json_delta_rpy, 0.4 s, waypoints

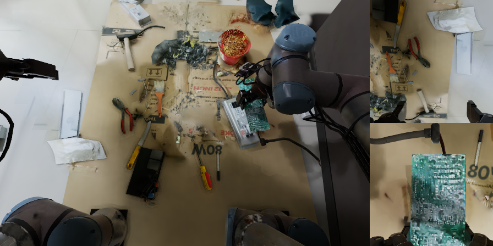R 432 -231 171, 0 0 -100, -14 99 0, 72. L 375 371 420, 46 2 -89, 0 100 2, 88. Camera 100 14 779, 39 1 -92, 1 -100 0

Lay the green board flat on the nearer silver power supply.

{"right": {"position": {"x": 0.3, "y": 0.0, "z": -63.3}, "rotation": {"roll": 0.0, "pitch": 0.2, "yaw": 0.1}, "grip": 0.36}}
